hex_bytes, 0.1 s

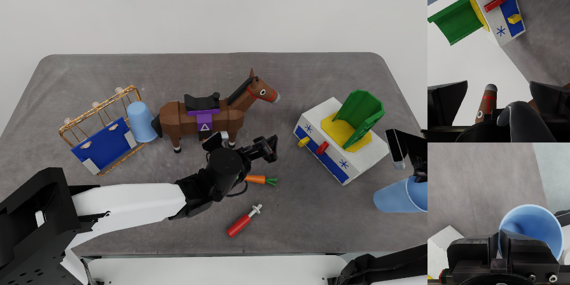R 480 545 232, 16 98 -11, -27 -7 -96, 3. L 115 523 315, 63 26 73, -53 84 16, 88. Camera 695, 0 85 52, 100 0 0

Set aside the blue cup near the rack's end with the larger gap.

91377889A7B78C28A1FFF7D080A80F76C78996A00F
